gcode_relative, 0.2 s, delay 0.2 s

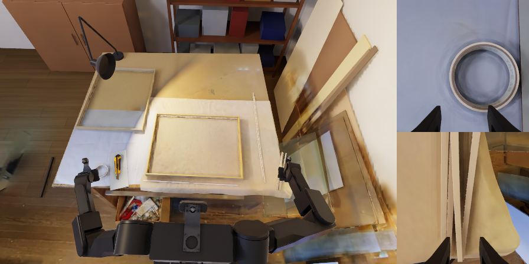R 396 -515 42, -1 -2 -100, -21 -98 2, 25. L 388 599 64, 51 13 -85, 26 -96 1, 39. Camera -96 -19 1330, 53 1 -85, 3 -100 1

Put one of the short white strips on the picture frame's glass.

T1 G91 G1 X0.3 Y0.5 Z-2.4 A0.0 B0.0 C0.0 S24.5
T2 G91 G1 X0.4 Y5.6 Z1.3 A-0.1 B0.9 C0.0 S40.3
